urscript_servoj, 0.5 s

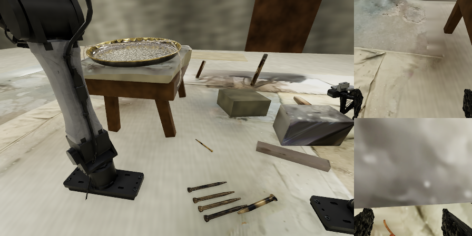R joints -28 120 104 -80 -5 -114, 342 -472 107, -5 13 -99, 100 -8 -6, 66. L joints 63 91 94 -59 48 48, 274 585 312, 83 1 -56, 0 -100 -1, 94. Camera -254 80 385, 85 12 -51, 15 -99 1
servoj([-0.4838, 2.0925, 1.8148, -1.3949, -0.0855, -1.9860]) # right
rq_move(77) # right
servoj([1.1079, 1.5841, 1.6440, -1.0352, 0.8322, 0.8382]) # left
rq_move(0) # left

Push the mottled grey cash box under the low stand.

servoj([-0.4794, 2.1168, 1.7994, -1.3197, -0.0519, -1.9877]) # right
rq_move(80) # right
